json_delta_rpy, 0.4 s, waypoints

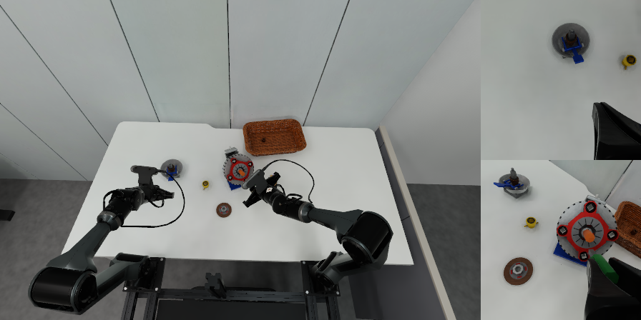R 303 -66 169, 66 43 -62, 66 -72 20, 18. L 260 287 173, 50 -4 -86, -8 -100 -1, 0. Camera -117 -13 1014, 52 -1 -85, 2 -100 2

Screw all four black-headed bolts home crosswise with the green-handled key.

{"right": {"position": {"x": -0.2, "y": -0.7, "z": -35.3}, "rotation": {"roll": -19.0, "pitch": -1.1, "yaw": 5.6}, "grip": 0.00}, "left": {"position": {"x": 0.2, "y": 0.3, "z": 0.2}, "rotation": {"roll": 0.1, "pitch": -0.1, "yaw": -0.1}}}
